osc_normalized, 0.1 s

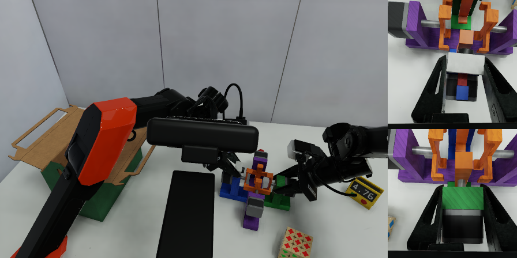R 287 -198 79, 10 77 -63, 99 -11 2, 36. L 303 -81 106, -6 -70 -71, -100 5 4, 34. Camera -154 -37 593, 77 10 -63, 13 -99 0

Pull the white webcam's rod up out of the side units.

[0.000, 0.000, 0.000, 0.000, 0.000, 0.000, 1.00, -0.004, -0.001, 0.001, 0.002, -0.001, 0.092, 1.00]
